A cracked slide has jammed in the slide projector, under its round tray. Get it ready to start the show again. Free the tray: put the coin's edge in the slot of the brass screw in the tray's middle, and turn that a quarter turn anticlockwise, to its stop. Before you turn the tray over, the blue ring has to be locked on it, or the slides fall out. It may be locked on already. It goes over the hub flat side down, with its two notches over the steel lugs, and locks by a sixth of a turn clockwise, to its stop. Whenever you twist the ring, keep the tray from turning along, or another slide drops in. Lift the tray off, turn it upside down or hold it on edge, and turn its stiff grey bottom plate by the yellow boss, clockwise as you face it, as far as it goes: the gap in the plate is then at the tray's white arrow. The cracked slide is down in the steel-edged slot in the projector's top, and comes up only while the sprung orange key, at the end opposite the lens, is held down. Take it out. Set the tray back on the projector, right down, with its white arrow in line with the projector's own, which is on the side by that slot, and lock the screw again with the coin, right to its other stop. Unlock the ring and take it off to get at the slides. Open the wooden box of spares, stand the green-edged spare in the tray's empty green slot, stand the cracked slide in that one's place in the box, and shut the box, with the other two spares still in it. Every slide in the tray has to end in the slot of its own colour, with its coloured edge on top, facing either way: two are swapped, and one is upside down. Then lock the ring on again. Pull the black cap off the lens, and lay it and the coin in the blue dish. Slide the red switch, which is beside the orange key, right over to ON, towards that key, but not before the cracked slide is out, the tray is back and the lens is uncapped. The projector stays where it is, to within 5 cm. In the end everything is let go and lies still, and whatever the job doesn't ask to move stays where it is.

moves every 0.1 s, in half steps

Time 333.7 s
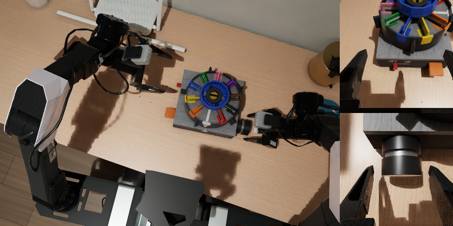C577 R555730293431570515520499598065 L497699323590541485483502402094

R490514500
R490514500
R489514498
R492512500
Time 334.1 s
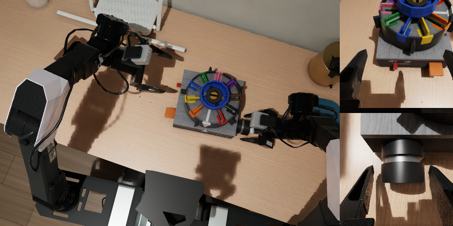C577 R554732293431570515520499598065 L497699323590541485483502402094

R496508499
R498504498
hold
hold
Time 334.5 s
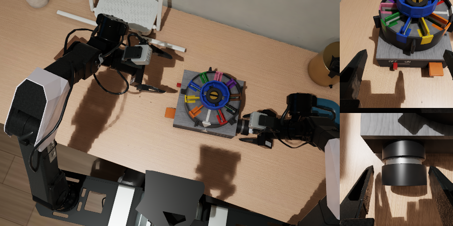C577 R553733293431570515520499598065 L497699323590541485483502402094

R500500500500502500460
R500500500500502500460
R500500500500500500460
R500500498500500500460
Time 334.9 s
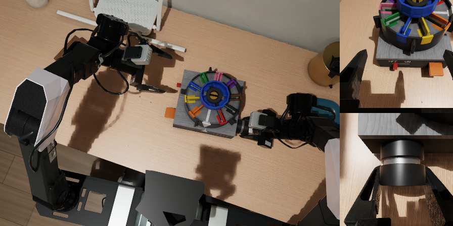C577 R553733293431570516521499598047 L497699323590541485483502402094

R500500500500500500460
R500500500500500500460
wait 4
R502500500
R506500499
R516500497
R523500493
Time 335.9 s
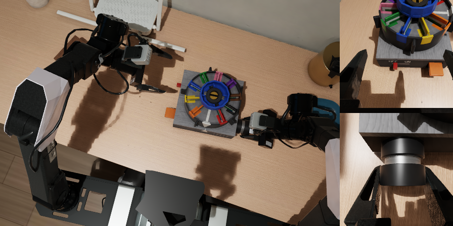C577 R554733293431570516520498598047 L497699323590541485483502402094

R535492492
R541484491
R546472496496502491490
R553464507498500482490
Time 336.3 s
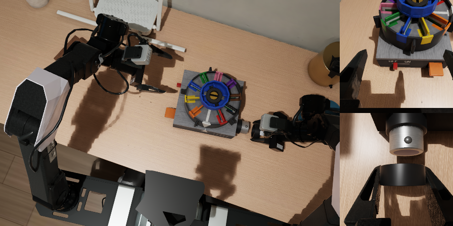C577 R562731290434574512520501598047 L497699323590541485483502402094

R556458514500498471490
R559462518499498466490
R558464520500496463490
R557468518498498464490
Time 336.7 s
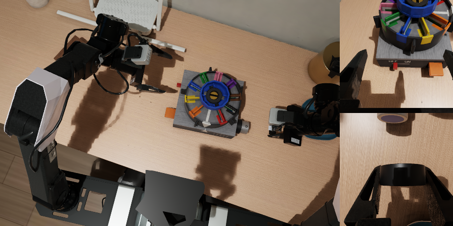C577 R574725292454589509517499598047 L497699323590541485483502402094

R557474518498498464490
R557478518498496464490
R557486518496496464490
R557490516496496462490
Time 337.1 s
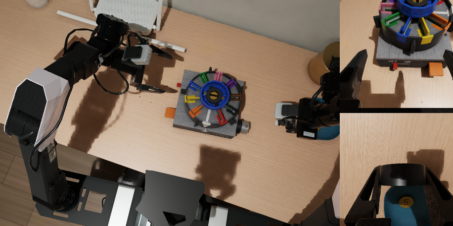C577 R586722295481598506515497599047 L497699323590541485483502402094

R555494517496496462490
R553496517494496464490
R553500517494496464490
R554504515494496464490
